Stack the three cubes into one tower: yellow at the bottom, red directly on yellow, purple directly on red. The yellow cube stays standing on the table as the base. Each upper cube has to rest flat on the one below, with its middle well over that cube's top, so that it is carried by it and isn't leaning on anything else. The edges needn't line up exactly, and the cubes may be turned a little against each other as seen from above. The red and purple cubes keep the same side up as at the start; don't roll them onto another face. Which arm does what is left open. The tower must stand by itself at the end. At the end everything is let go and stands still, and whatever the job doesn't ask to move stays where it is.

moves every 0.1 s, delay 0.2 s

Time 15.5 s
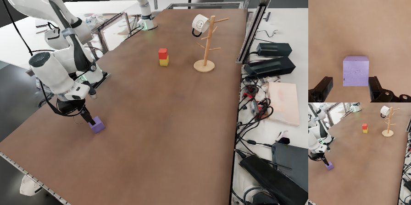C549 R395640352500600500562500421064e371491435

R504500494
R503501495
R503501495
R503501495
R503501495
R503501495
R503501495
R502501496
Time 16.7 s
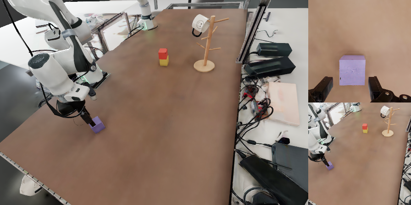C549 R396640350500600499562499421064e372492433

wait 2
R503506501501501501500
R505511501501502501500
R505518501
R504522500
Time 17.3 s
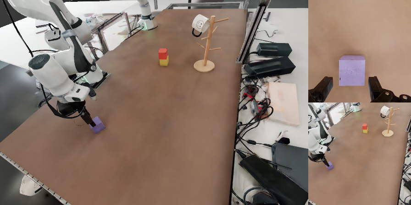C549 R396641350500600500562500421064e373492432

R502523498
R501522497
R500521497
R500521497
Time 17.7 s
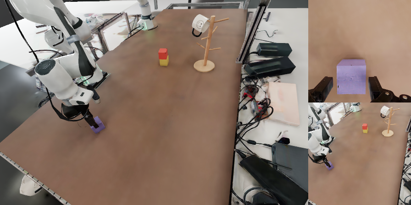C549 R397647351500600502560502420064e376494428

R500523497
R500525497
R499521496
R498516496
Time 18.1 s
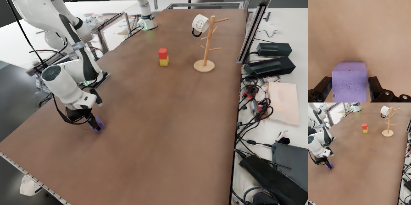C549 R398654351500600502560502420064e379497424

R498509496
R499504496
R499500496498500499460
R499498497498500499460
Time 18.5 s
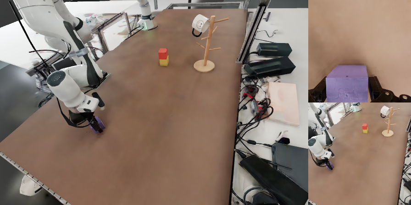C549 R397658351499600502560502420064e381499421

R499495497498500499460
R499492498498500499460
R499483499498500499460
R500473500499500499460
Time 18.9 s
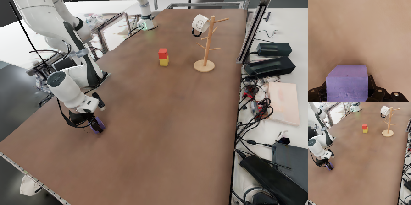C549 R398658350499600502560502420049e381499421

R510462516499499499460
R519452533499498500490
R531450555499496500490
R540453574499494501490
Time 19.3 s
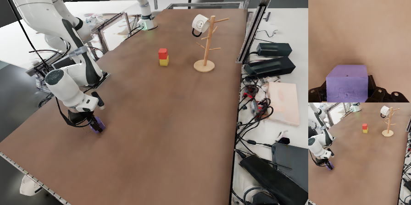C549 R400653350500600501561501421049e379497425

R544460586499493500490
R544466591499492500490
R542470589499491501490
R540472586499490501490
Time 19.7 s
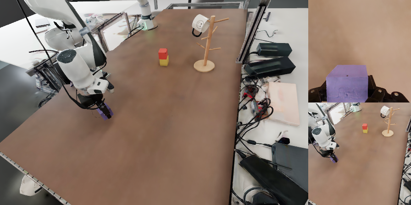C549 R416643370501600502567501425049e374491438

R539473582498490501490
R539473580497489501490
R538474579497489501490
R538474578497489501490
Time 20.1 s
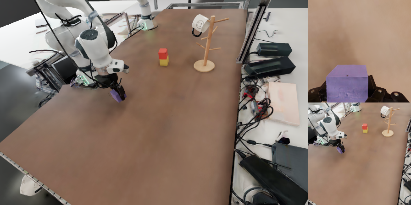C549 R433637394501600503575501434049e369488450

R538475577498489500490
R539475576498489500490
R541475575499489500490
R543475574499490500490
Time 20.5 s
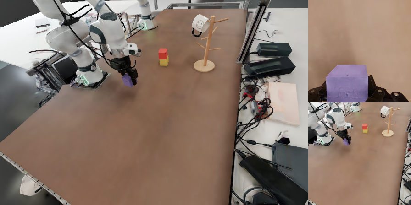C549 R448632418500600501584501445049e367487457

R545475573499490500490
R546475572499491500490
R547478572499491500490
R549481572500491501490
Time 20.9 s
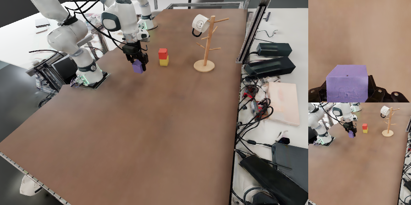C549 R462625441501600500590500457049e368487461

R550484572500492502490
R552485571500492502490
R553487569499493502490
R554488567498494502490
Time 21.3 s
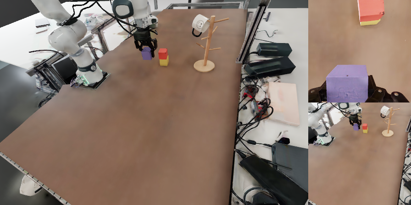C549 R477618464502600502595499468049e373488462

R551492560497495502490
R549496554497496502490
R540507539496497501490
R531516525496498501490
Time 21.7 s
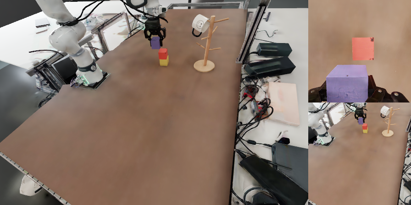C549 R491614487501600504597500476049e386491462

R519520509495500501490
R511519499495501501490
R507512494495502499490
R506504492495502498490
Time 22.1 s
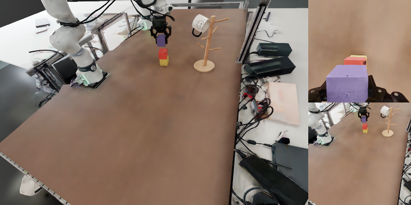C549 R497619495498600505598503478049e396495461

R506499492495502497490
R506497492495501497490
R505498492495501497490
R505498492495501497490
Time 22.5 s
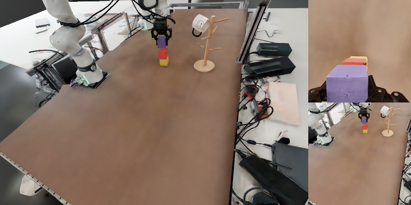C549 R498621495497600505598504478049e398496460

R504499492495501497490
R504499492495501497490
R504499492495501497490
R504499492495501497490
R504499492495501497490
R504499493495501498490
R502499495497501498490
R501499497
R501499497
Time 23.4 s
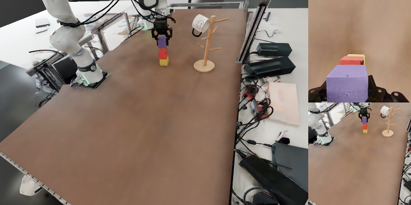C549 R499621494499600501597501477049e398496461

R500499497
R500499497
R499499497
R499499498
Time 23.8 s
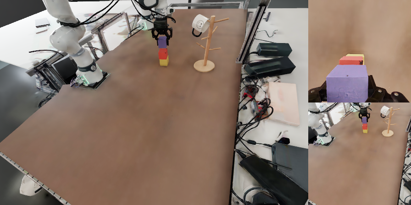C549 R499621494500600501597501477049e398496461

R499499498
R499499498
R499499499
R498499499
R498505501
R497512502
R497518502
R497524502
R498524501
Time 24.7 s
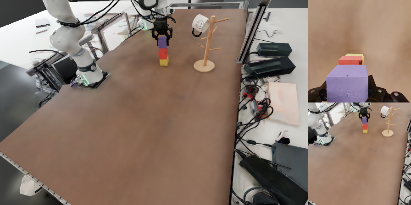C549 R499622494501600500597500477049e399496461

R499522501
R499517500
R499513500
R499510500
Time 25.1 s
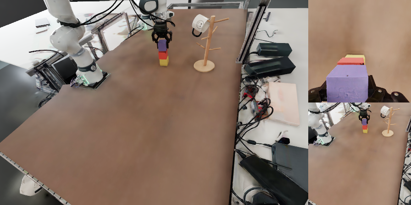C549 R499628494500600500597500477049e401497461

R499508500
R499507501
R499507501
R499506500500501501515
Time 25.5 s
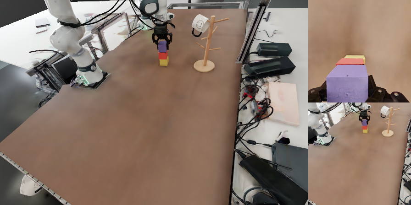C549 R499629494500600500597500477049e402498460

R499505500500501501515
R498504500500500501515
R496502500500500501511
R496493500
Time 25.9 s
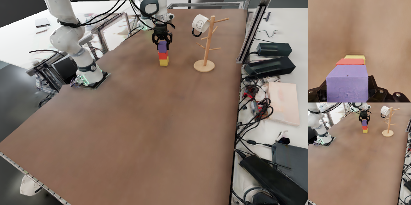C549 R499630494500600500597500477063e402498460

R496484499
R496464499
R496444499
R494435500
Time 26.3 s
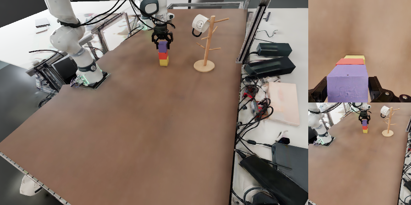C549 R499628494501600500597499477064e401497461

R491434503
R489447504502499502500
R489462504503498503500
R489479504503498503500
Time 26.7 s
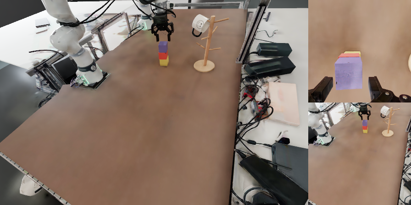C549 R500610493503600497597497475064e394494462

R490491504504498504500
R491496504504499504500
R491498504504499504500
R491498504504499504500
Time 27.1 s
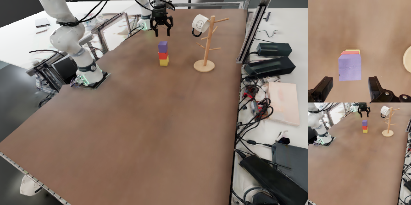C549 R500605493503600496597496476064e390492462

R491498504504499504500
R491497504504499504500
R491498504504499504500
R493497503503499503500
R494497503503499503500
R495497504503499503500
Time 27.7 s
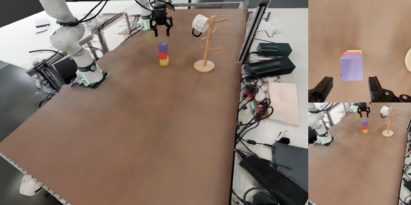C549 R499606493502600497597498475064e390492462

R495496504503498502500
R496496504503498502500
R496496503503499502500
R496496503503499502500
R496496503503499502500
R496496503503499502500
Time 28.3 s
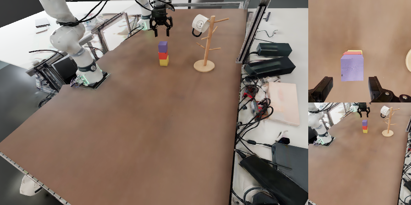C549 R499606493502600498597498476064e390492462

R496496503503499502500
R496496503503499502500
R496496502
R497497501
R498498501
R498499501
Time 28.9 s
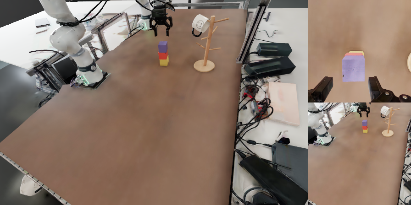C549 R498605494500600500597500477064e390492462

R498499501
R498499500
R498499500
hold
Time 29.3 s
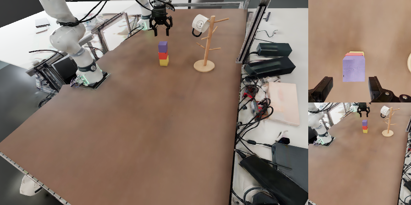C549 R498605494500600500597500477064e390492462

hold
hold
hold
hold
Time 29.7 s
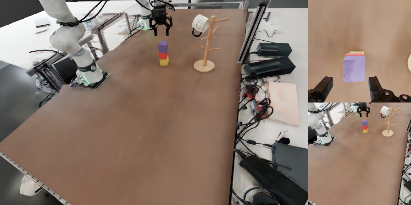C549 R498605494500600500597500477064e390492462

hold
hold
hold
hold
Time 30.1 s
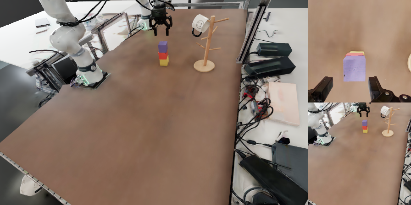C549 R498605494500600500597500477064e390492462

done
